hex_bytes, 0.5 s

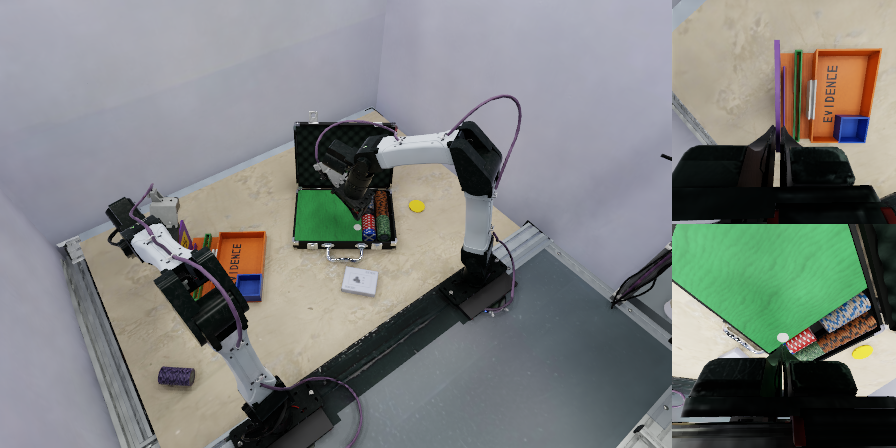R 64 897 738, -19 97 17, 64 0 76, 0. L -397 858 571, -5 80 60, 100 4 3, 6. Camera 980, 1 78 62, 100 -1 0

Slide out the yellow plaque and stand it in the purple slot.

800800800800800800FFF80D7FB805800800800FFF
